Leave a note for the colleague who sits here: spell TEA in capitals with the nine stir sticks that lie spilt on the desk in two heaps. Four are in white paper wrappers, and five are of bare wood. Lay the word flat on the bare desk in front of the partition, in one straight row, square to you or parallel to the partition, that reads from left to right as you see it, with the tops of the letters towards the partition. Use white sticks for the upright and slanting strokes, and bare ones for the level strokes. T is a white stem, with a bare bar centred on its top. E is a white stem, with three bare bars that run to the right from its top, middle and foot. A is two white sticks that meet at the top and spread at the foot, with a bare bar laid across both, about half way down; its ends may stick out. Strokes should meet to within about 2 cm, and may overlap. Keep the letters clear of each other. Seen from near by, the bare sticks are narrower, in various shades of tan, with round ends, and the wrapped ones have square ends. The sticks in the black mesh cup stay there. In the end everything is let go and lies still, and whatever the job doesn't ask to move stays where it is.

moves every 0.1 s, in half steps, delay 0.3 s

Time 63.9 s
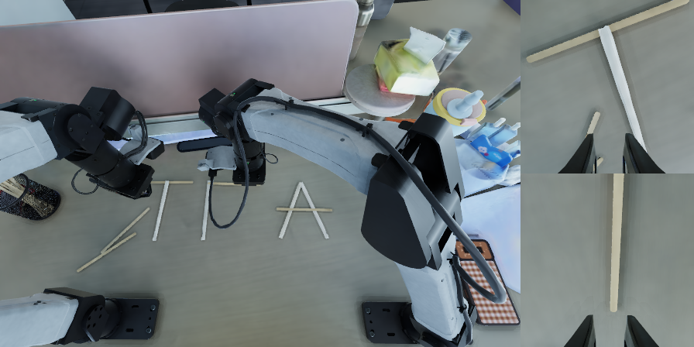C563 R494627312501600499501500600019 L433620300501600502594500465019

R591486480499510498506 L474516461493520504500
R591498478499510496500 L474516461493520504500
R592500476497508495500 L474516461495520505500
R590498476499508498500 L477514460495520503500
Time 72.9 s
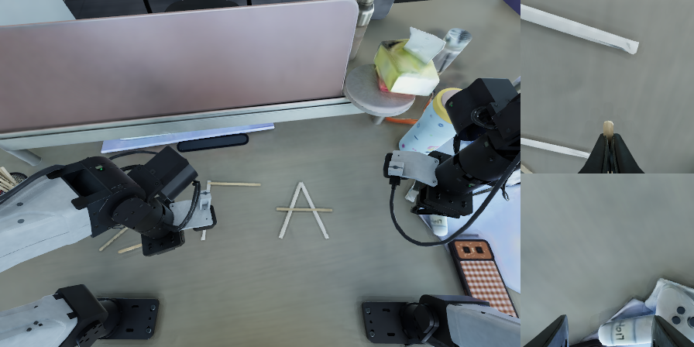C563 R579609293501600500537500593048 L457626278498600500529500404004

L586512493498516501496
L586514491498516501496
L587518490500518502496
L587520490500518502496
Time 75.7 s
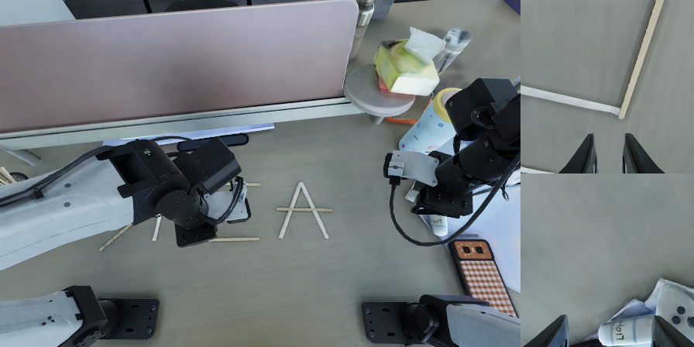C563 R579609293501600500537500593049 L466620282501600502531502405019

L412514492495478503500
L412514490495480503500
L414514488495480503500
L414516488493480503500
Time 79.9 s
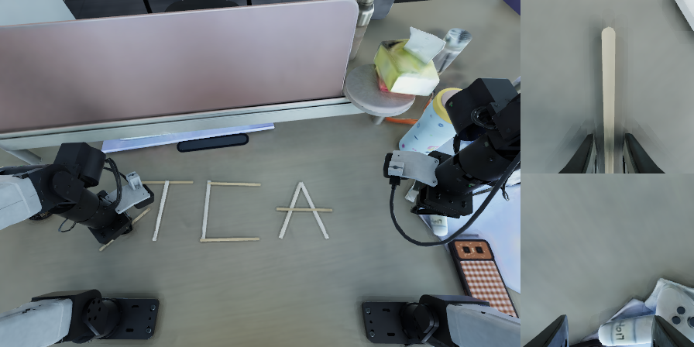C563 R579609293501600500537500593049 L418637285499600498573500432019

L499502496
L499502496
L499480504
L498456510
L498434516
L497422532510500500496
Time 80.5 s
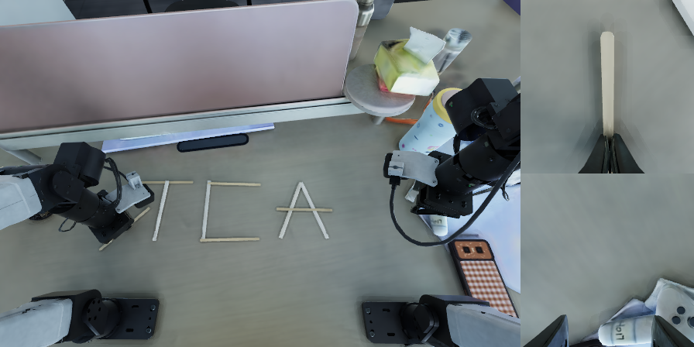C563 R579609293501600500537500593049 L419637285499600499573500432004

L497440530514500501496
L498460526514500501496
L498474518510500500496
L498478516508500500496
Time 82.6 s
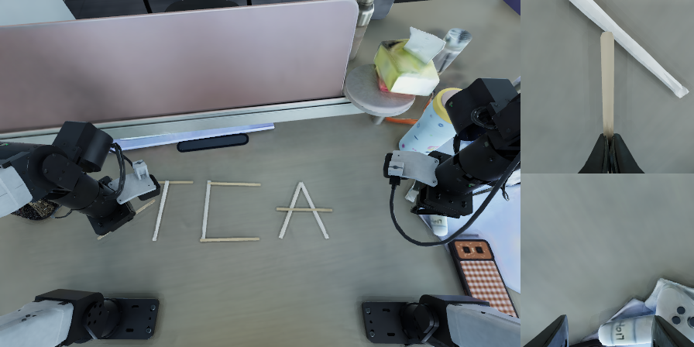C563 R579609293501600500537500593049 L429625288499600501560502420004

L584510509498522501496
L586512510498524501496
L586512510498524501496
L586512510498524501496
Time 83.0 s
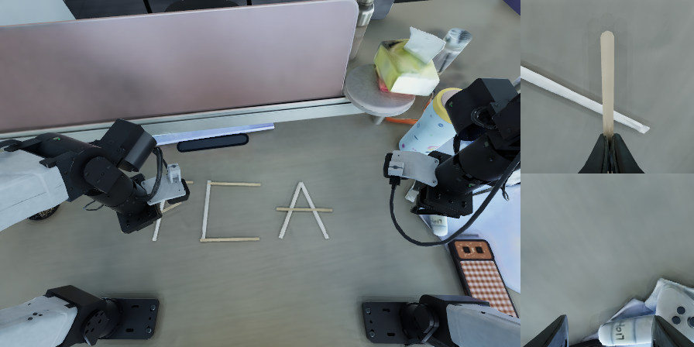C563 R579609293501600500537500593049 L443625289499600500545501411004

L586512508498526501496
L586514508498526501496
L587518506498528501496
L585522506498528501496
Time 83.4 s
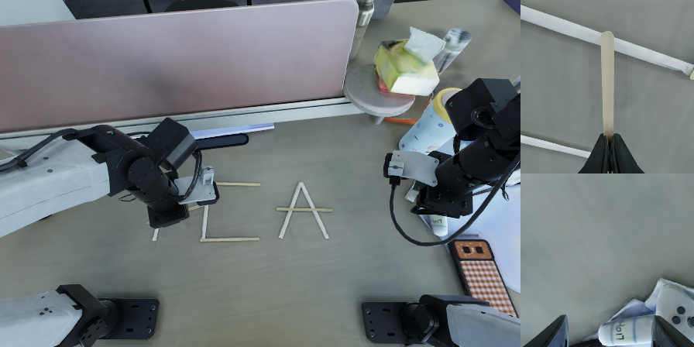C563 R579609293501600500537500593049 L457625291499600500529500404004

L585526506498530501496
L583534505498530501496
L581542505498532501496
L556554499497524503496
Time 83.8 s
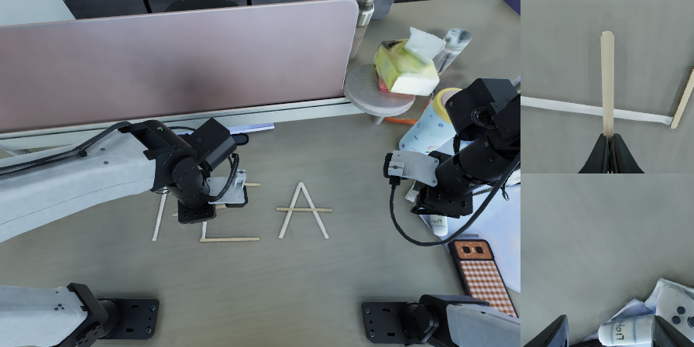C563 R579609293501600500537500593049 L471626293499600500514501401004

L534564496497516503496
L514556493495508503496
L503548488495506505496
L496536483494504507516
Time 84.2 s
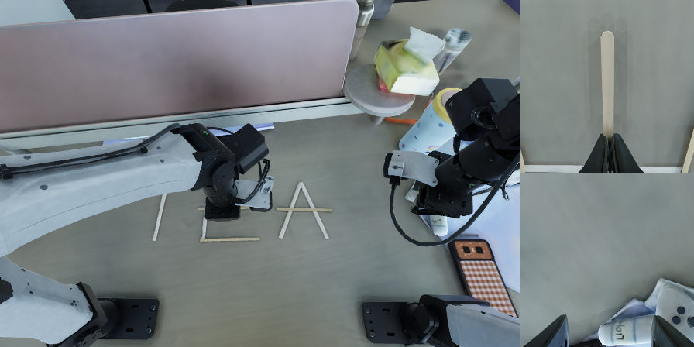C563 R579609293501600500537500593049 L482631295500600502501502400004

L492530480492504506516
L495510486492502506511
L499490496492502506500
L503466497495502505500
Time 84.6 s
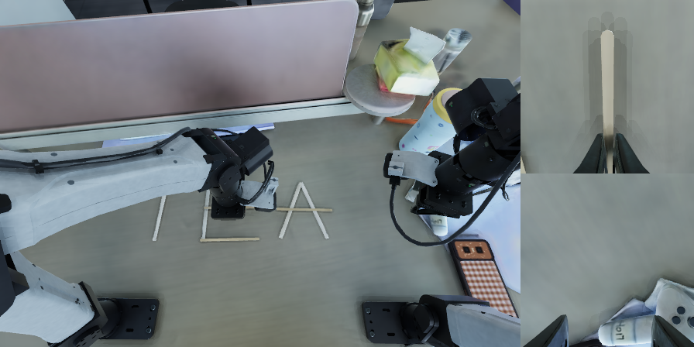C563 R579609293501600500537500593049 L483633296501600503500503400019

L507452496
L493452484498502501509
L485446476500502498509
L479442468503502497515
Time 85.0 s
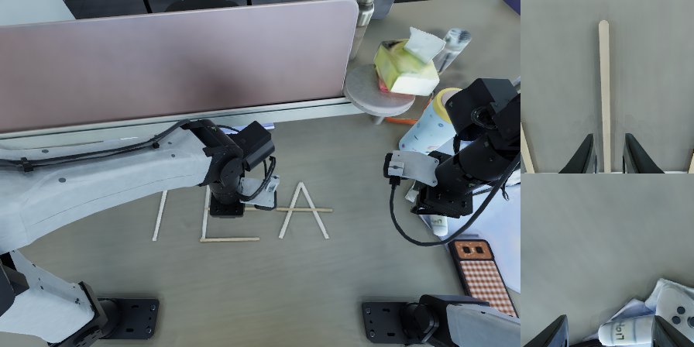C563 R579609293501600500537500593049 L483628296498600500500500400019

L474446463503502497511
L474468463500502498516
L475490465500502502512
L477504466495502505506
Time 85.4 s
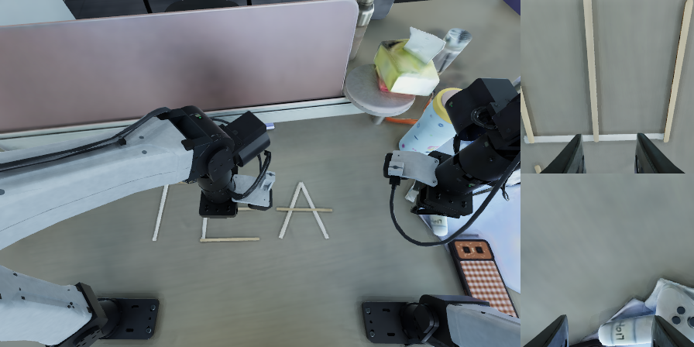C563 R579609293501600500537500593049 L479617292499600501500501400038

L479508468495502505500
L482506471
L482504471
L482504471
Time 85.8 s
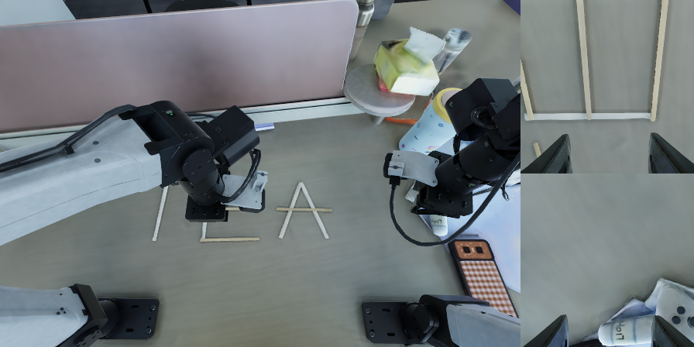C563 R579609293501600500537500593049 L477614290500600502500502400049

L484508474495502505500
L487512476495502505500
L490516479495502505500
L492516482495502505500
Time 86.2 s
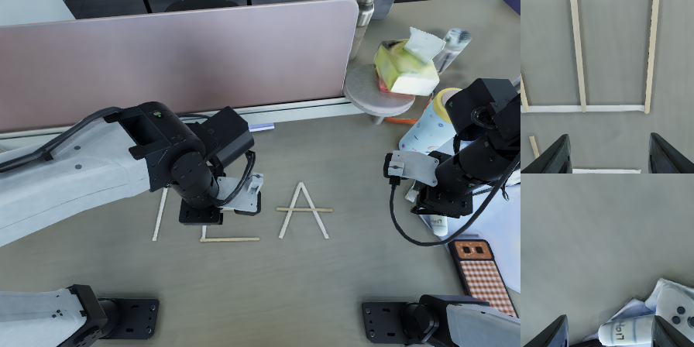C563 R579609293501600500537500593049 L475612288500600502500502400049

L492514482
L492514482
L493512484
L498506491
L499502496
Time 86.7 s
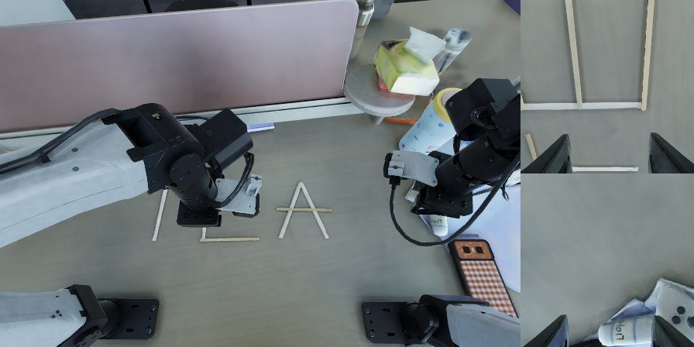C563 R579609293501600500537500593049 L474613287499600501499501400049

hold
hold
hold
hold
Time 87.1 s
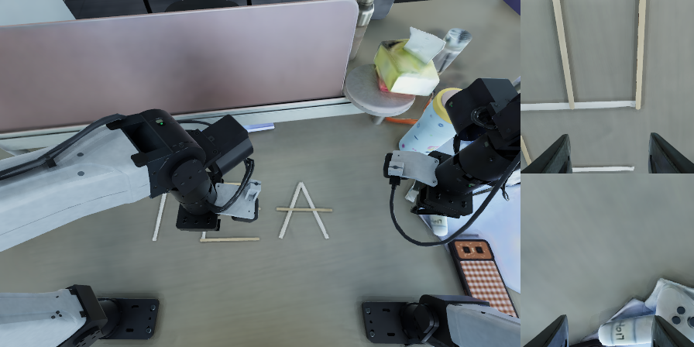C563 R579609293501600500537500593049 L474614286498600500499500400049

hold
hold
hold
hold
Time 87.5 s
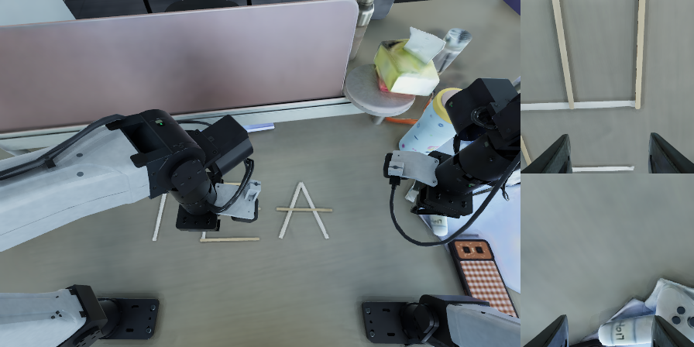C563 R579609293501600500537500593049 L474614286498600500498500400049

hold
hold
hold
hold
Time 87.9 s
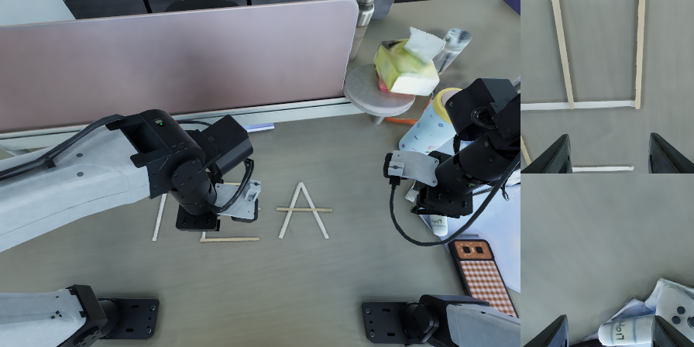C563 R579609293501600500537500593049 L474614286498600500498500400049

done
